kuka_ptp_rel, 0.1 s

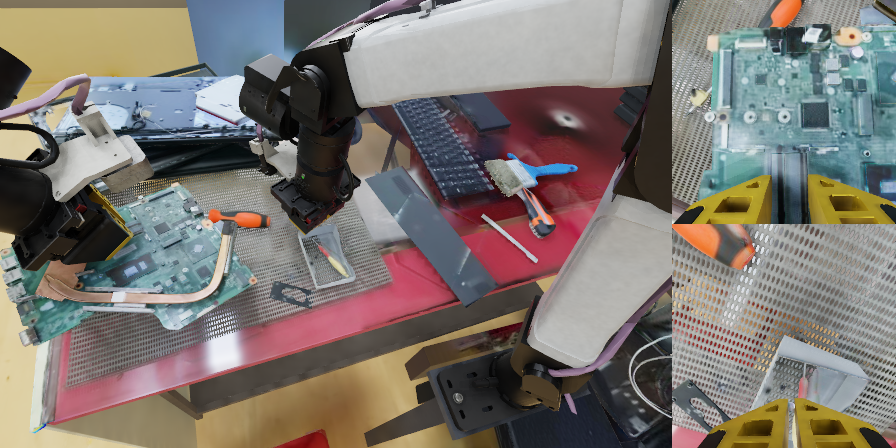R joints 40 106 75 -57 1 10, 265 -120 66, 5 2 -100, 50 -86 1, 3. L joints -37 80 56 -38 13 24, 245 112 129, 23 -45 -86, -89 -45 -1, 18. Camera -21 -29 463, 55 -25 -79, -26 -96 13

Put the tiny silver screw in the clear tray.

R: PTP_REL {A1 0.20, A2 -0.63, A3 -1.30, A4 -0.05, A5 -0.22, A6 2.23}
R: GRIP(0.0)
L: PTP_REL {A1 1.37, A2 1.03, A3 1.90, A4 -0.52, A5 -0.65, A6 -1.09}
L: GRIP(0.0)
